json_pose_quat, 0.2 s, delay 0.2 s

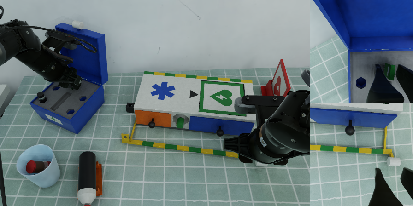R 287 -163 80, 35 -8 -93, -12 -99 4, 32. L 512 266 85, 37 -21 -91, -50 -87 -1, 29. Camera 10 22 557, 66 3 -75, 0 -100 -4
{"right": {"position": [0.287, -0.163, 0.080], "rotation": [0.029, 0.982, -0.055, 0.180], "gripper": 0.032}, "left": {"position": [0.512, 0.266, 0.085], "rotation": [0.053, 0.943, -0.253, 0.209], "gripper": 0.029}}

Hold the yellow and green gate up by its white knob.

{"right": {"position": [0.288, -0.183, 0.070], "rotation": [0.016, 0.986, -0.078, 0.145], "gripper": 0.033}, "left": {"gripper": 0.030}}
